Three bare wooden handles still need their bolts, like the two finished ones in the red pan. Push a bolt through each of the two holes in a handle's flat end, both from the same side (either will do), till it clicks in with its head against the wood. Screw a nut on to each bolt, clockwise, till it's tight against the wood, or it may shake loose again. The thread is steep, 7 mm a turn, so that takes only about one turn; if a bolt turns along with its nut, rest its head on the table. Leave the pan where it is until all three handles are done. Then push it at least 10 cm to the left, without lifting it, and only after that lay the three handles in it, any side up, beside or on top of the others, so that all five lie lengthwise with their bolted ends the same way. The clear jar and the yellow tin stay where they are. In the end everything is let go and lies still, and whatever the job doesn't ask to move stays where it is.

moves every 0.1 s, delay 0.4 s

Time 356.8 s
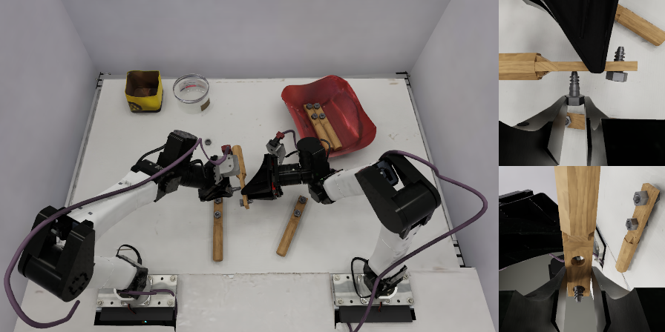C561 R494714347402521499521598501026 L487715350582556512514500401021

hold
hold
L503499499
L505498500
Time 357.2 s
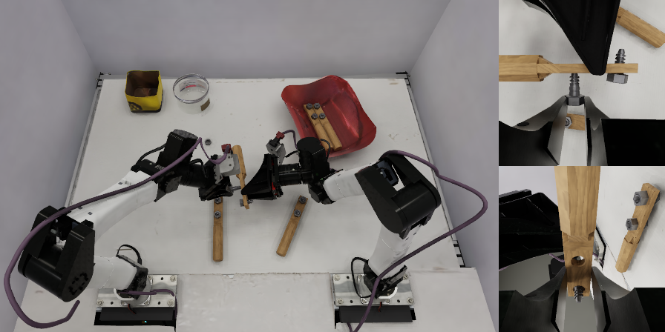C561 R494714347402521499521598501026 L487714350583555512515500401021

L507498500
L505498501
L504498501
L503498500
L503498500
L503498500
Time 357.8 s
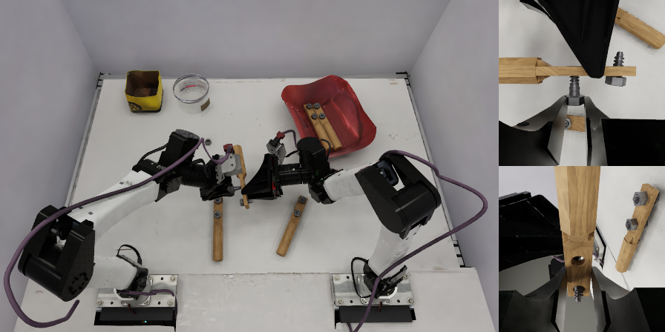C561 R494714348402521499521598501026 L488714350582556512515500401021

L503498500
L503498500
L503498500
L502498500
L502498500
L502498499
L502498499
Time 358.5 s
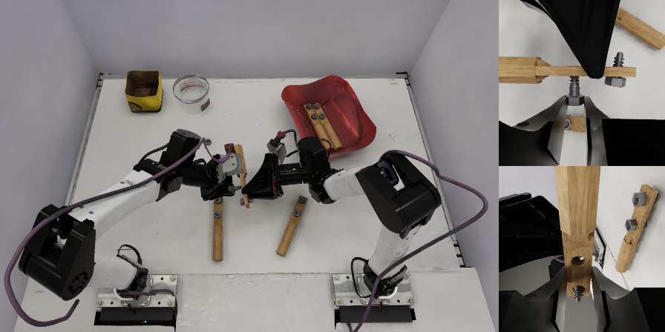C561 R495714348402521499521598501026 L488714351582556513515500401021

L502498499
L502498499
L502498499
L502498499
L502498500
L501498500
L501498499
L501498499
L501498500
L501498500
L501498500
L501498500
L501498500
L501501499
L501503498
L501503498
L501503498
L501503498
L501503498
L501503498
L501503498
L501503498
L501503498
L500504498
L500505497
L500505497
L500505497
L500505497
L500505497
L500505497
L500505497
L500505497
L500505497
L498502496
L497499496
L497499495
L497499496
L497500495
L497500495
L497500495
L497500495
L497500496
L497501496
R500503501 L498502497
R500503502 L498503498
R500503502 L498503498
R500503502 L498503499
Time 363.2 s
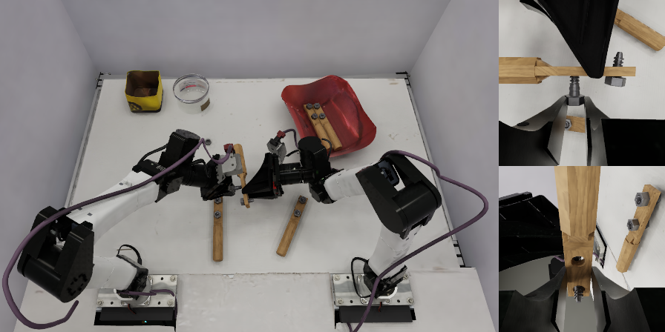C561 R495713348402520498520598502026 L488713350582555513515501401021

R500503502 L498503499
R500503502 L498503499
R500503502 L498503499
R500503502 L498503499
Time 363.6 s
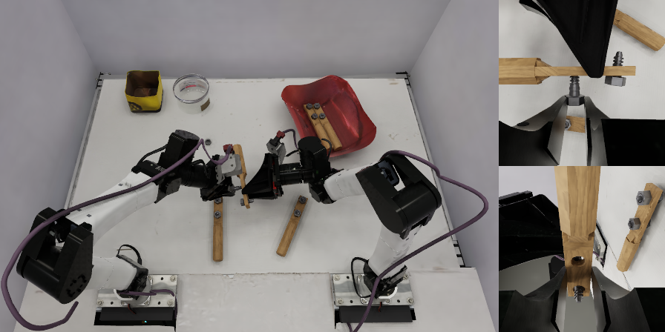C561 R494713347402520498520598502026 L488713350583555513515501401021

R500503502 L499502499
R500503502 L499502499
R500502502 L499502499
R501503502 L499502499
R501502502 L499502499
R500503502 L499502499
R500502502 L499502499
R500502502 L499502499
R500502502 L499502499
R501502502 L498500500
R500502502 L496497500
R500502502 L496497500
R500501502 L497497500
L499496500
L499496500
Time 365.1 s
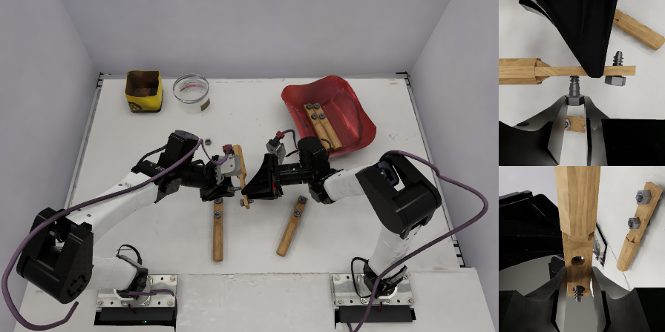C561 R494714347402521498521598502026 L488713350583555512514500401021

L499496500
L499496501
L499496500
L499496500
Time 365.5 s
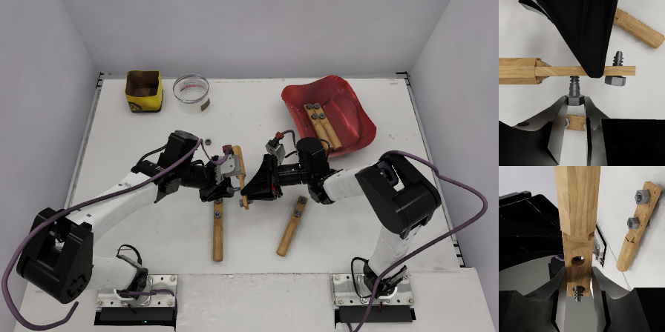C561 R494714347402521498521598501026 L487714349582555512514500401021

L500495501
R501498501 L502494502
R501497500 L502494504
R499494494501496503490 L501498507503498500490
R498493491501495503490 L500501507503498501490
R499493492501495503490 L500502506503498501490
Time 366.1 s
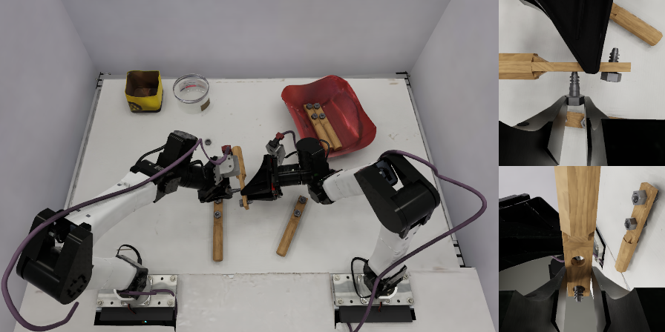C561 R494716349403523502523597500026 L487713348583556510514497401021

R499493493501496503490 L499502507503498501490
R499494493501496503490 L500502506502498501490
R499494495501497502490 L499502506502498501490
R499496496 L498504503
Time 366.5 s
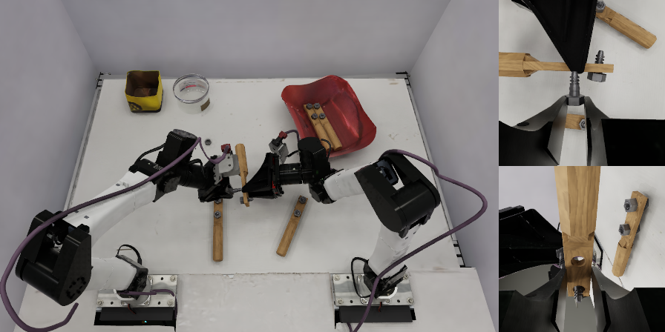C561 R495716350403523503523597499026 L487712348583555510513498401021

R500497496 L498505502
R499497498 L498505500
R499498498 L498505499
R499498498 L498505498
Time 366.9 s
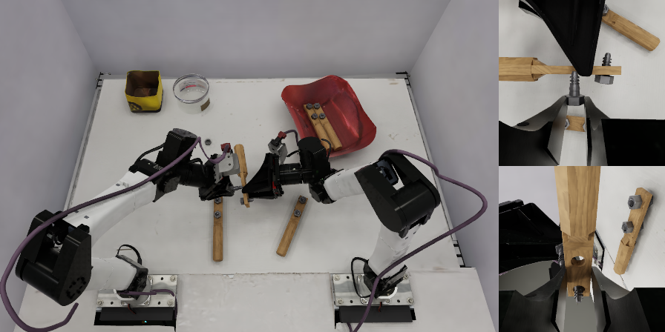C561 R495715349402522500522598500026 L488711350584554512514501401021

R499498499 L498505498
R499498499 L498505498
R499498499 L498505498
R500498499 L491503497
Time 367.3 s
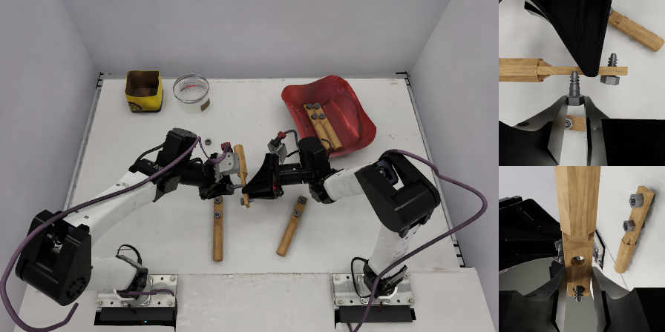C561 R495715348402522500522598500026 L487711350583554513514502401021

R500498499 L485501496
R500498499 L480503495
R500498499 L477505494
R501499502 L482508494
R502501503 L487511492499503499490
R501501503 L492511491499504498490
R501501503 L499505492499504497490
R501502503 L505500493500504496490
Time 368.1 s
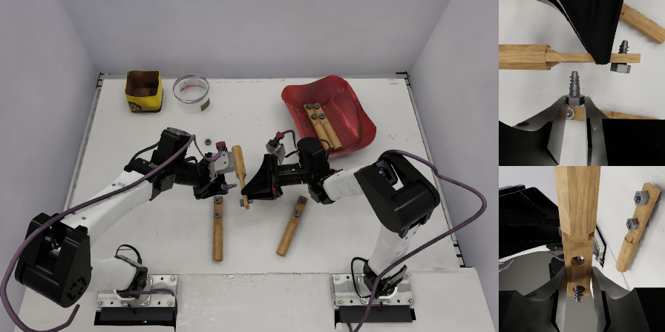C561 R494714347402520498520598502026 L482713351581557515518501402021

R501503503 L508497494500504496490
R501503503 L511497494500504496490
R501503503 L512496495500504496490
R501503502 L512496497499503496490
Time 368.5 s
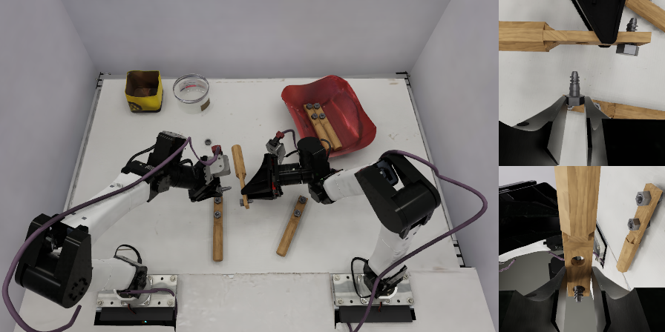C561 R494713347402520498520598502026 L480716351580558515518501402021

R501502501 L509497498499502496490
R501502501 L506496499500501496490
L505495500501501496490
L505495499501502497490
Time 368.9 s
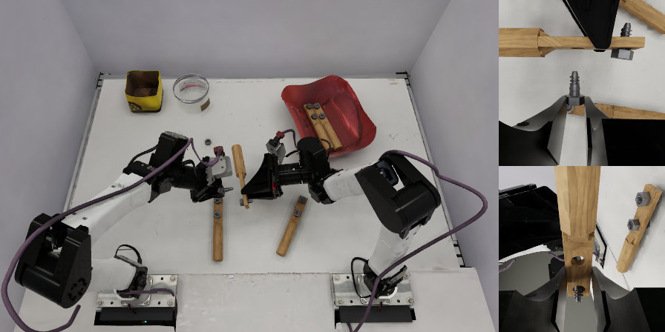C561 R494714347402521499521598502026 L482716350581558513516501401021

L504495499500502497490
L504496498500502497490
L503496498500502497490
L503497498
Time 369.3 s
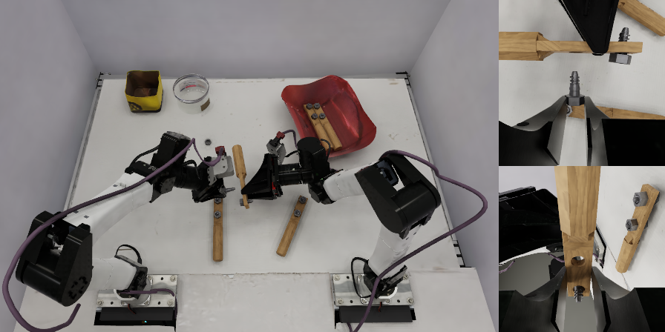C561 R494714348402521499521598501026 L482716350581557514516500401021

L502498498
L501499498
hold
hold
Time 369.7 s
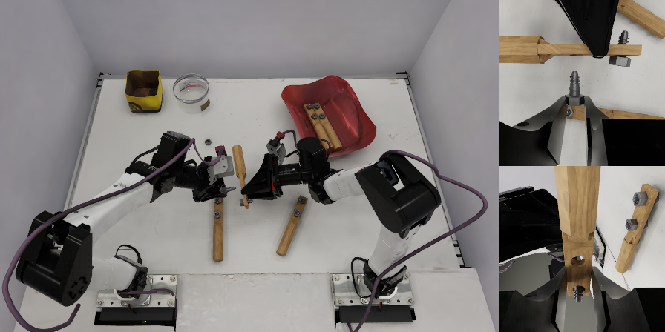C561 R494714348402521499521598501026 L483715350582556513515501401021

hold
hold
L502500500
L505499501
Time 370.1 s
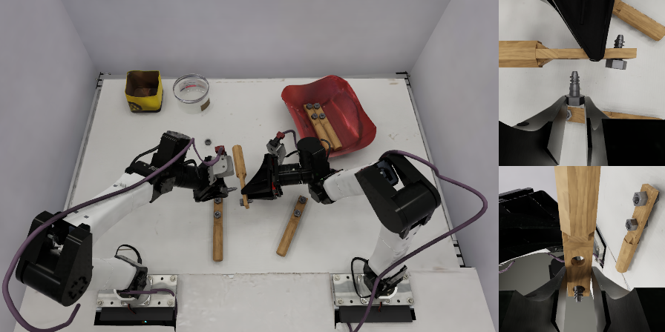C561 R494714348402521499521598501026 L483715350583555512514500401021

L506499502
L508498503
L508498505
L508498506
L506497508
L503496509502497501490
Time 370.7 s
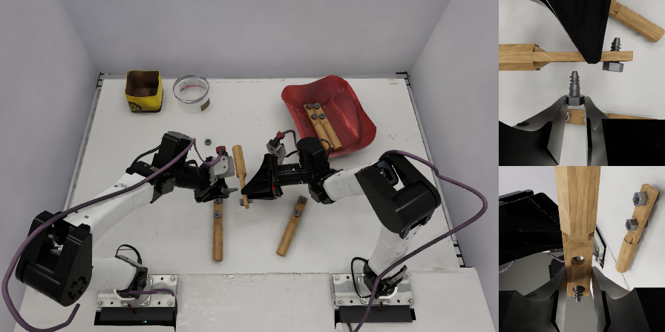C561 R494714348402521499521598501026 L485714349583554511513500401021

L502496510502497502490
L501496510502497502490
L501496510503498502490
L501496509502498501490
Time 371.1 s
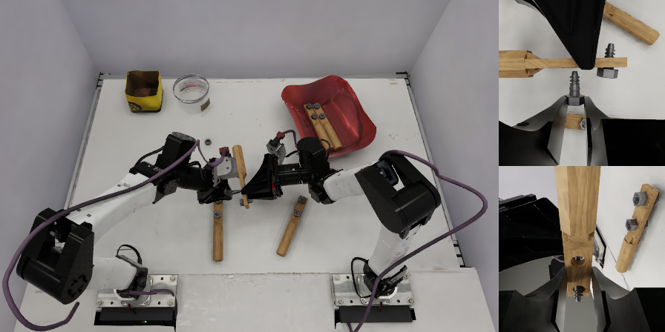C561 R494714348402521499521598501026 L486715348584554509512498401021

L500497506
L500499503
hold
hold
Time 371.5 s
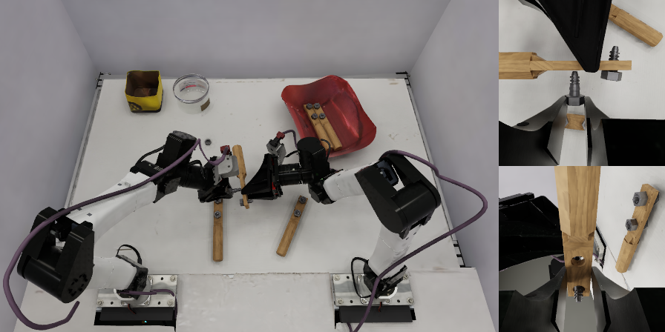C561 R494714348402521499521598501026 L487714350583555511514499401021

hold
hold
L503499500
L506498500
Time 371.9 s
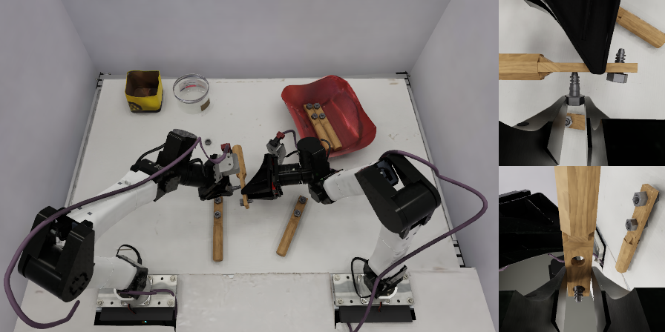C561 R494714348402521499521598501026 L487714351582555512515500401021

L508498500
L506498500
L504497501
L503497501
L503497502
L503496501
L503496501
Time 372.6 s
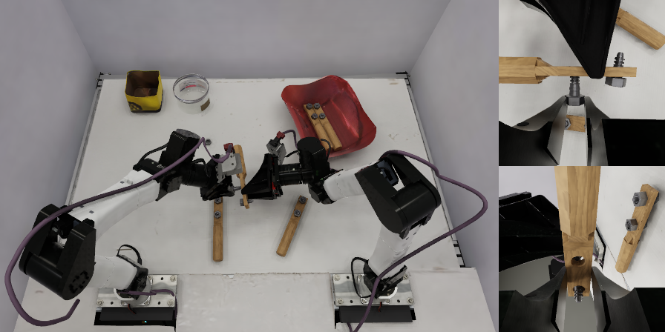C561 R494714348402521499521598501026 L488714350582556512515499401021

L503496501
L502497501
L502497501
L502497501
L502496501
L502497501
L502497501
L502497501
L502498500
L501498500
L501498500
L501498500
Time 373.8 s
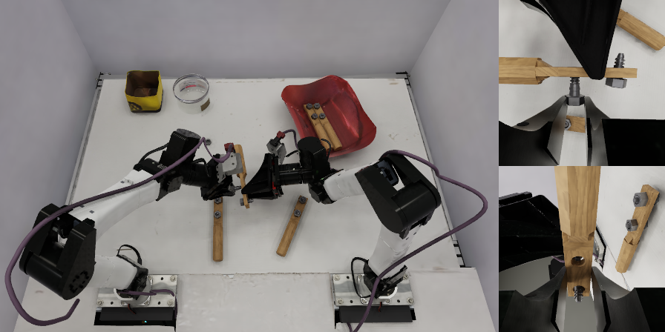C561 R494714348402521499521598501026 L488714351582556512515499401021

L501498500
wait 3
L501498500
hold
hold
L500497500
L499496501
L499496501
L499496500
L499496500
L499496500
L499496500
L499496500
L499497500
L499497500
L500497500
L500498499
L500498500
L500498500
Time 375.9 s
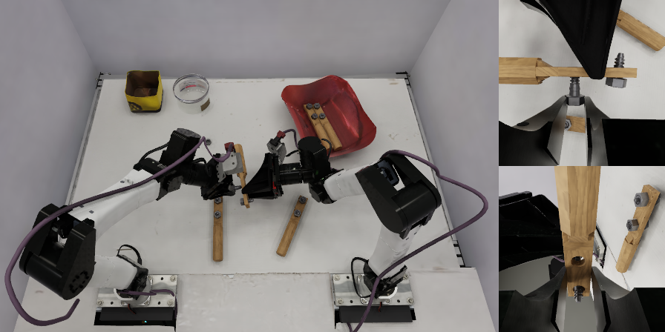C561 R494714348402521499521598502026 L488714351582556512515499401021

L500498500
L500498499
L500498499
hold
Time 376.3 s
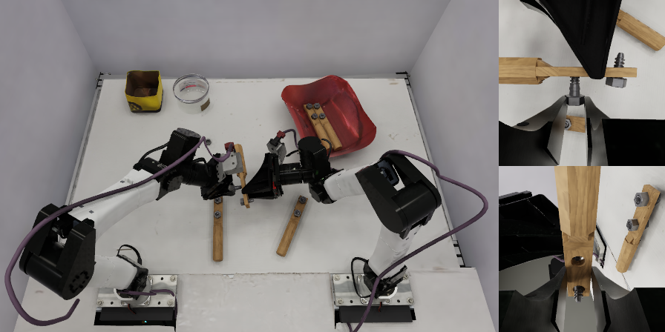C561 R494714348402521499520598502026 L488714351582556512515499401021

hold
hold
hold
L501502500
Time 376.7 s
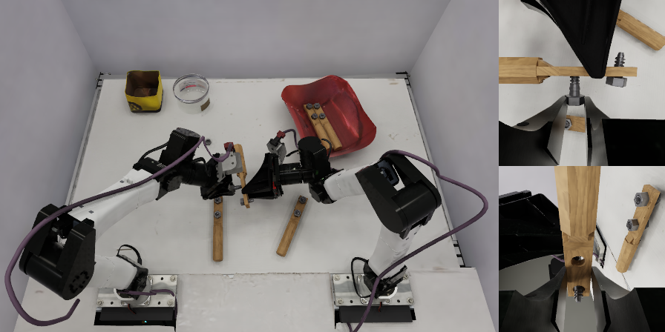C561 R495714348402521499521598502026 L488713351582556512515499401021

L501505500
L501506501
L501506500
L501506500
L501505500
L501505500
L501506500
L501505501
L501505500
L501505500
L501505500
L500504500
L500503500
L500503500
R499499498 L500503499
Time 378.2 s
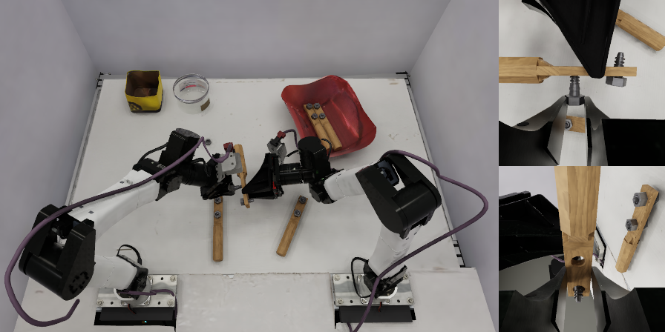C561 R495714348402521499521598501026 L488714351583555513515500401021

R499499498 L499502500
R499499498 L499502499
R499498498 L499502499
R499498498 L499505499
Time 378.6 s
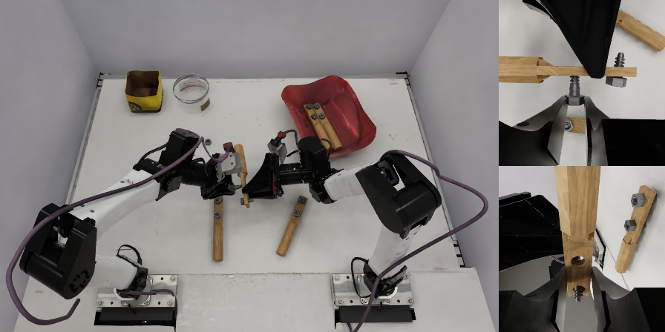C561 R495714348402522500522598500026 L488714351583555512515500401021

R499499498 L498508500
R499499499 L498510500
R499498498 L497509499
R499498498 L497507499
R499497498 L498504498
R499497497 L499501498
R499497497 L499501498
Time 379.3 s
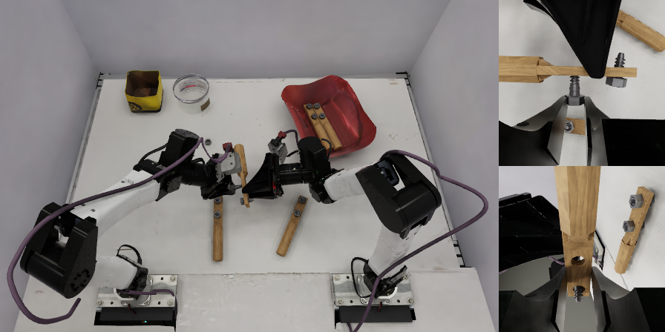C561 R495715349403522501522597500026 L488715352584554513515500401021

R499497498 L498501498
R499497498 L498501498
R499497498 L498501498
R499497498 L498501498
R499497498 L498501498
R499497498 L498501498
R499497498 L498502498
R499497498 L493502498
R499497498 L488503498
R499498498 L484504497
R500498498 L481506494499499503490
L479508493498498504490
R501502499 L478511492498497506490
R503503501 L480513493497496507490
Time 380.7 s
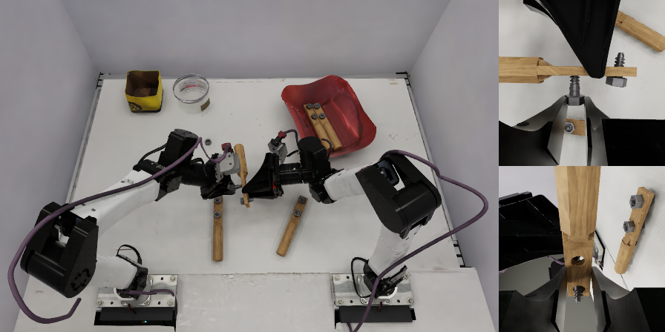C561 R494714348402521500521598502026 L488714352585551511512501401021

R503504503497502498490 L484513495496495507490
R503504504498502498490 L489512496496495507490
R503504504498502498490 L489512496496495507490
R503505503498502498490 L491512497496495507490
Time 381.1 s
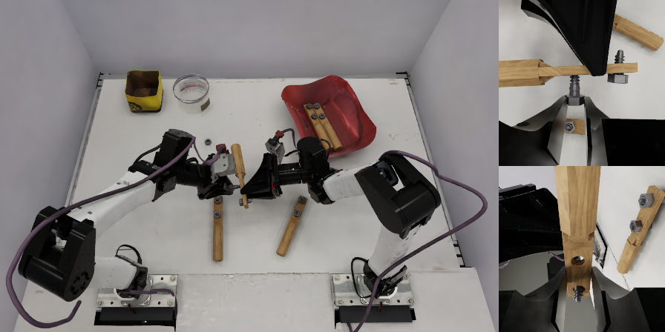C561 R494713347402519498519598504026 L486713351586549510510503401021

R502504502498502498490 L492511498496495507490
R501504502 L491511498496494507490
R501504502 L491511499496494507490
R501503502 L491510499496495507490
R501503502 L491510499496495506490
R501502503 L491510500496495506490
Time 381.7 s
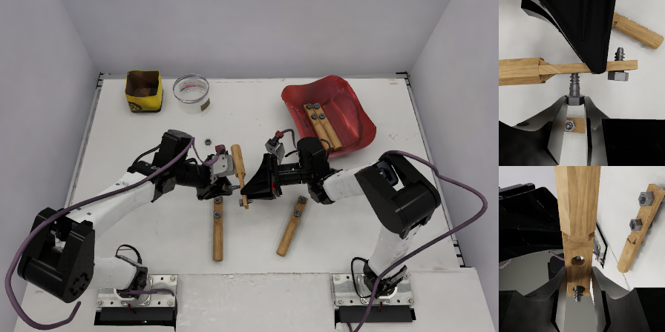C561 R494713347402520497520598503026 L486713350586550510510503401021

R501501503 L491509500497495506490
R500499502 L492508500497496505490
R499495501503499503490 L493507499497496505490
R498493500504498504490 L494506498497497504490
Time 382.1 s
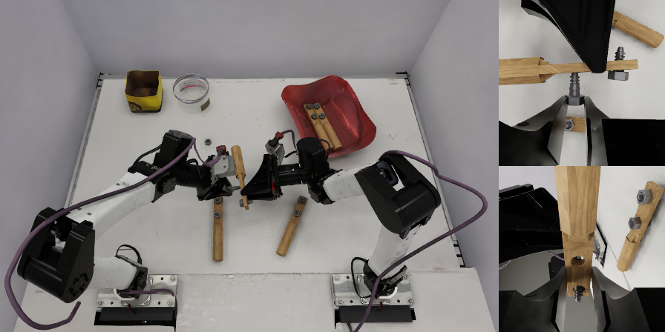C561 R494714347402521498521598501026 L486714350585551510511502401021

R498493500504498504490 L496505497498498503490
R498493500504498503490 L497502498
R499494499503498503490
R499496498
